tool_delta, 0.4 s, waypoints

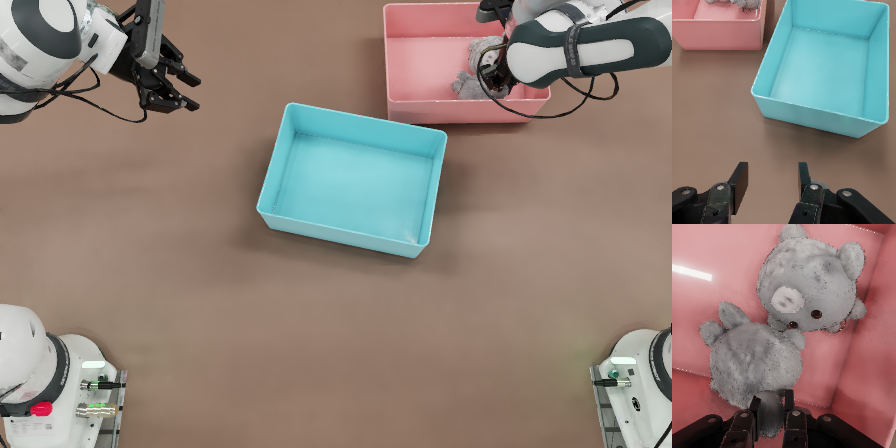R 330 956 638, 0 100 0, 96 0 28, 18. L -258 818 539, 57 82 1, 2 0 -100, 43. Camera 1040, -1 94 34, 100 1 0

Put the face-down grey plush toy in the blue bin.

R496488396500499498498 L500500500500500500500
